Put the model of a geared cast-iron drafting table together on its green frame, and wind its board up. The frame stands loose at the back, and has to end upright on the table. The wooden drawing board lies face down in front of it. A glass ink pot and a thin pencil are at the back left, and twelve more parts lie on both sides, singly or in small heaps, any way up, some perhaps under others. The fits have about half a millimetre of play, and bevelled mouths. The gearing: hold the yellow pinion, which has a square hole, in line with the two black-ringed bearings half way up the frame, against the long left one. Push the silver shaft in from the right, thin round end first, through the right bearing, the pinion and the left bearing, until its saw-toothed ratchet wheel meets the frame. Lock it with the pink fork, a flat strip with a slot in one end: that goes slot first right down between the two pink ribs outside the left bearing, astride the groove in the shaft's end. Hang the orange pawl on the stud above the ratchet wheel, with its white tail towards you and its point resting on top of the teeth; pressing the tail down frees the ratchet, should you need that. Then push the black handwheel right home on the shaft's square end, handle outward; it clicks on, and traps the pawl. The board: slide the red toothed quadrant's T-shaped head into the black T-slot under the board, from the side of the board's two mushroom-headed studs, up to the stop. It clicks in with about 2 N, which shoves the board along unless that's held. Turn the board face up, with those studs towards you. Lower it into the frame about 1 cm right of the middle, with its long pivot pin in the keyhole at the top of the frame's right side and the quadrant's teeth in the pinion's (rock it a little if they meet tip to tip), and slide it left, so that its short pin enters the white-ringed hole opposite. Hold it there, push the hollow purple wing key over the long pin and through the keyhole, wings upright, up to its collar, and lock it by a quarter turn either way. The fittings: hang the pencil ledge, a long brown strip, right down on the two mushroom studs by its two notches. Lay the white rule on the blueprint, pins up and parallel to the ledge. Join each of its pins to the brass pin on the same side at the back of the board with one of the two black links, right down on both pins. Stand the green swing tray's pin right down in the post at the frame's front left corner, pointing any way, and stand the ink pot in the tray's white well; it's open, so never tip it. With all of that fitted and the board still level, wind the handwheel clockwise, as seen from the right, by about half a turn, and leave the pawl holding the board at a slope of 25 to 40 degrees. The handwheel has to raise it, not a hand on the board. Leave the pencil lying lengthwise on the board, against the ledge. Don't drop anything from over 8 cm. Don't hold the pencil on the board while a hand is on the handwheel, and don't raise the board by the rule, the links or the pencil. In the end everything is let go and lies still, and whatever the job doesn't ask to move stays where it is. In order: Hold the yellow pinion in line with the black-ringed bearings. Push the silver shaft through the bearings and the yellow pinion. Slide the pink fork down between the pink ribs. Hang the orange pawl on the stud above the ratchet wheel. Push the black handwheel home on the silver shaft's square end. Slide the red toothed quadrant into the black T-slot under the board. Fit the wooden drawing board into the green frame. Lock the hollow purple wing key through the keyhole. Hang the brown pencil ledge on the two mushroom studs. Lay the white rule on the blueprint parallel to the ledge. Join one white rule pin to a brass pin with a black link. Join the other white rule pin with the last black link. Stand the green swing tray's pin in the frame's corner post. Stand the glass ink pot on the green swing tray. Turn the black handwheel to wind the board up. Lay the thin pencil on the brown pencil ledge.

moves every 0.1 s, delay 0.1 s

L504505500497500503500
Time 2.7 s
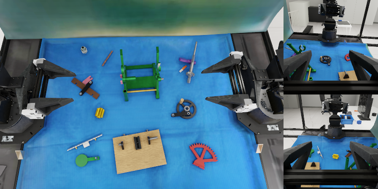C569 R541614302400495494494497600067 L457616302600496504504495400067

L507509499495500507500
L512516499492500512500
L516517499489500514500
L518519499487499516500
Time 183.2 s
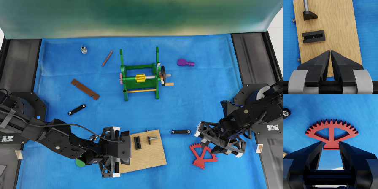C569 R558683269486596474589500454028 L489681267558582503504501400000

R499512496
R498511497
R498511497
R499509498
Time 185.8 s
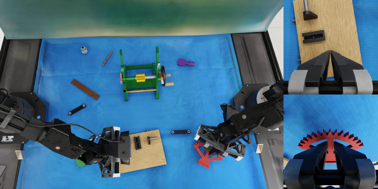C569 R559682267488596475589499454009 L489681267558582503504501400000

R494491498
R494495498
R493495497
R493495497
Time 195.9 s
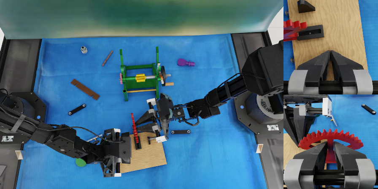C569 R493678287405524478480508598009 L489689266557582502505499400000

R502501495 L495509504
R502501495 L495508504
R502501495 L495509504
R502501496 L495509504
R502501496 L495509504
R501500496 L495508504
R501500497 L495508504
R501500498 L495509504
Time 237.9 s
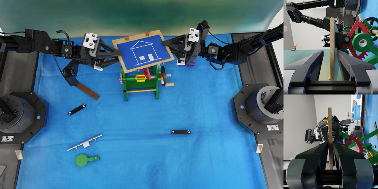C569 R519645355402490516489599495006 L485638338599502486498600501024

L502502502498482508500
L501503504498482508500
L500503503498486507500
L500503503498489506500
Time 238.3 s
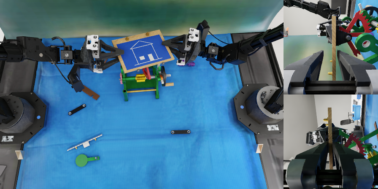C569 R519645355402490516489599495006 L486638339599510506490600499024

L499504502499493504500
L498504501499497502500
L498504500
L498503500
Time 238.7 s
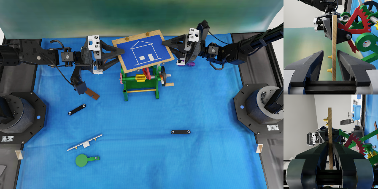C569 R519645355402490516489599495006 L486638339599512511488599497024

L498504500
L498504500
hold
hold
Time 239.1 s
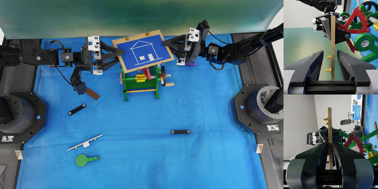C569 R519645355402490516489599495006 L486639339599513511487599497024

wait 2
L499502499
L499503497
L499502499
hold
L500501499500501500477
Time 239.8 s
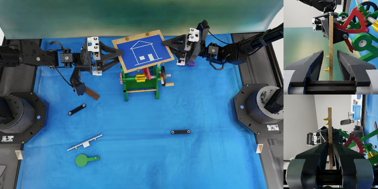C569 R519645355402490516489599495006 L485639339599513511487599496024

L500501499500501500477
L500501499500500501489
L501501500
hold
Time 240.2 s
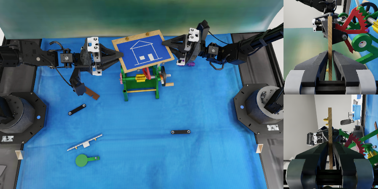C569 R519645355402490515489599495006 L485639338599513511487599497006

hold
hold
hold
hold
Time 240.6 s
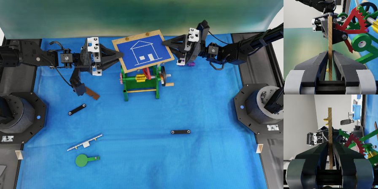C569 R519645355402490516489599495006 L485640338599513511487599497006

hold
hold
R500500499500500500520
R500500500500500500521
R500500500500500500516
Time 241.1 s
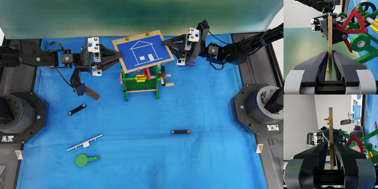C569 R519645355402489515489599495023 L485640339598515511486599496006

L500497500
L500497499
L500497500
L500497500
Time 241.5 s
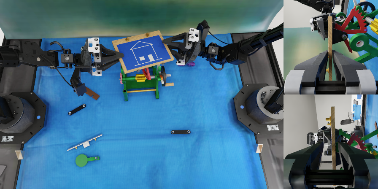C569 R519645355402489515489599495025 L485640338598514511486599496006

R508502499 L500498500
R515502498
R522503497
R524504499
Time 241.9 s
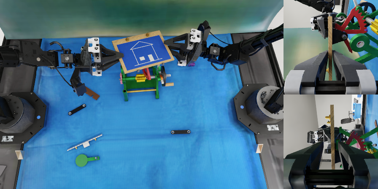C569 R522645354402489514488599495025 L485640338598514511486599496006

R521504498
R518504498
R514503498
R512503498
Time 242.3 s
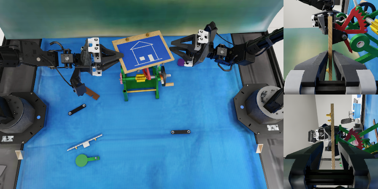C569 R527646354402489515488599495025 L485640338598514511486599496006

R512503498
R512503497
R512502498
R511503498
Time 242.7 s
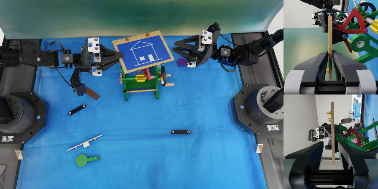C569 R530646353402489515488599495025 L485640338598514511486599496006

R508503499
R506502500
R504502500
R504502500
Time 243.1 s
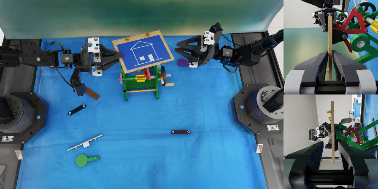C569 R531646353402489514488599495025 L485640338598514511486599496006

R504503500
R504503500
R503502500
R501502500
hold
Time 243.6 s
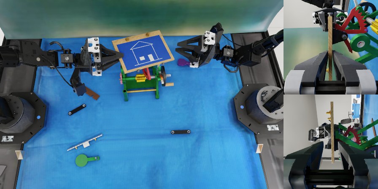C569 R532646353402489515489599495025 L485640338598514511486599496006

hold
hold
R501503502498502496505 L500492501501500498496
R501504504496504493505 L500485500501500496496
R504506506493508489511 L499480497502502495496
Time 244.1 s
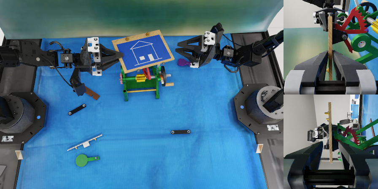C569 R532647354402493517492600494029 L485638338599512511488599497006

R506508506491510486509 L498478495502503494496
R508510507490511485514 L493486488501509494496
R509511507489512485510 L488493484501513494496
R510511508488513485509 L483501480501515495496
